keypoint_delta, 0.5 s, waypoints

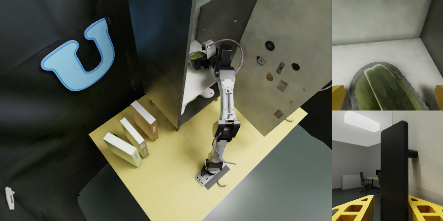R 559 743 458, -6 -47 -88, -100 -1 8, 29. L 181 880 772, -48 41 78, 85 -1 53, 93. Camera 1264, 0 89 45, 100 0 0

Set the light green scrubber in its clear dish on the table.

R500500500496500500505500500 L500503501496504496505503502
